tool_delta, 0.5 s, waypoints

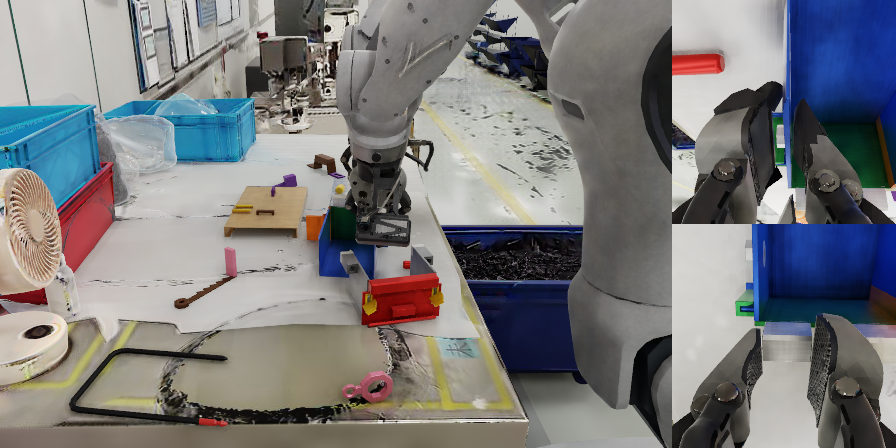R 54 321 902, -4 94 -35, -99 0 12, 26. L 59 346 802, 3 96 28, -99 0 12, 5. Camera 400, 0 38 93, 100 0 0

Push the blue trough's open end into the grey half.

R503498481500501500508 L501501486500500500510
